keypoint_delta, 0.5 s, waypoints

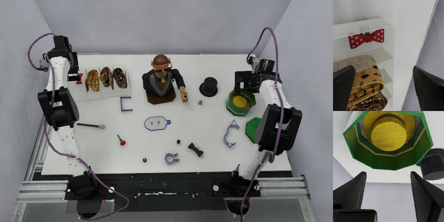R 401 851 622, -4 77 63, -100 0 -7, 81. L -439 852 728, -35 83 43, -15 -51 85, 85. Camera 962, 2 87 50, 100 -3 0

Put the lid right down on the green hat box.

R499485496496500499505501500 L500500500499498504501502496
